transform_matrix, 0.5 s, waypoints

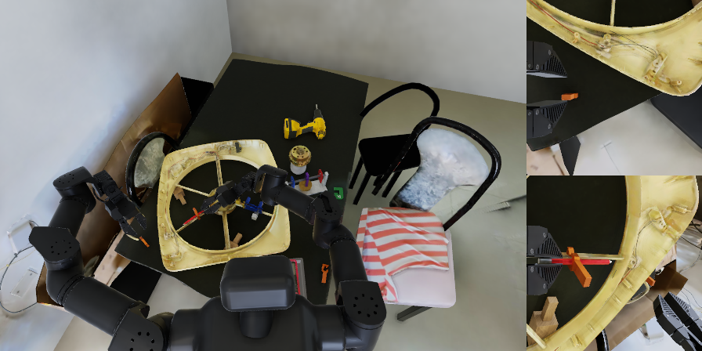R 498 209 92, -9 73 -68, 68 54 49, 6. L 408 454 124, -14 -12 -98, -67 75 0, 29. Camera -105 -22 1185, 57 -1 -82, -4 -100 -2
right matrix: -0.726 0.681 -0.090 0.498 0.416 0.540 0.732 0.209 0.547 0.494 -0.675 0.092; gripper: 0.006
left matrix: -0.732 -0.666 -0.142 0.408 -0.654 0.746 -0.124 0.454 0.189 0.002 -0.982 0.124; gripper: 0.029

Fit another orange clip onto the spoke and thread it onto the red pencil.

right matrix: -0.726 0.681 -0.090 0.498 0.416 0.540 0.732 0.209 0.547 0.494 -0.675 0.093; gripper: 0.000
left matrix: -0.727 -0.672 -0.142 0.400 -0.662 0.741 -0.117 0.469 0.184 0.009 -0.983 0.109; gripper: 0.030
